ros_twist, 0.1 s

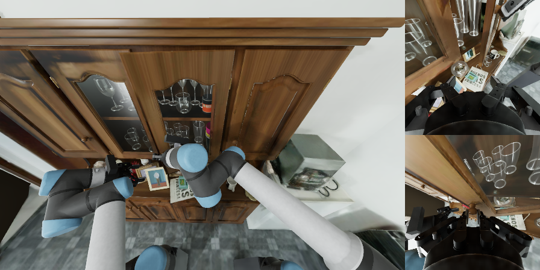R 330 289 526, 45 60 -67, 33 -80 -50, 20. L 306 428 421, 54 -55 -64, -71 -70 0, 85. Camera 17 81 960, 75 6 -66, 8 -100 0

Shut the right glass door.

right_twist: {linear: {x: 0.115, y: 0.040, z: 0.001}, angular: {x: -0.01, y: 0.00, z: -0.39}}
right_gripper: {position: 0.000}
left_twist: {linear: {x: -0.001, y: 0.004, z: -0.026}, angular: {x: 0.01, y: 0.01, z: -0.03}}
left_gripper: {position: 0.085}
